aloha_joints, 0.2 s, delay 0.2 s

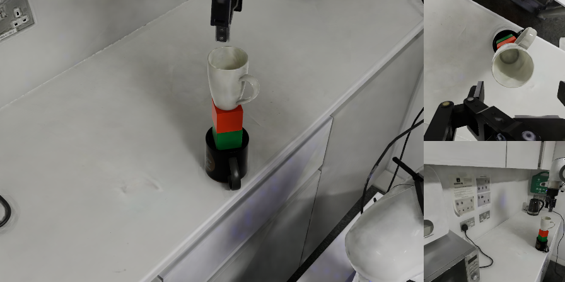R joints -8 -30 3 -119 2 91 -33, 391 -18 351, 2 0 -100, -48 88 -2, 88. Camera -89 538 839, 47 -51 -72, -73 -68 0
[-0.139, -0.531, 0.060, -2.083, 0.035, 1.586, -0.576, 1.00]

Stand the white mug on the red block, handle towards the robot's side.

[-0.138, -0.493, 0.062, -2.043, 0.035, 1.553, -0.573, 1.00]
